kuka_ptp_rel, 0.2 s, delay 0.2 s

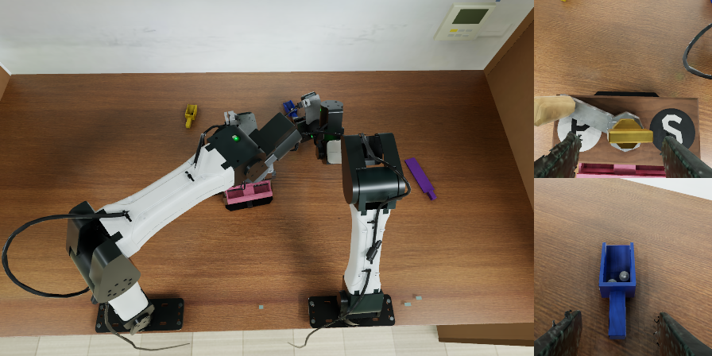R joints 3 130 70 29 -19 -11, 558 -163 35, 79 36 -50, 42 -91 0, 48. L joints -51 103 96 -66 -30 -56, 318 1 217, 55 13 -83, 19 -98 -2, 53. Camera -46 -36 878, 43 -2 -90, -2 -100 2

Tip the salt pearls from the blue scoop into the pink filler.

R: PTP_REL {A1 0.14, A2 0.63, A3 0.58, A4 0.10, A5 0.10, A6 0.06}
R: GRIP(47.1)
L: PTP_REL {A1 -0.49, A2 0.12, A3 2.18, A4 -2.22, A5 0.01, A6 -0.45}
L: GRIP(54.1)
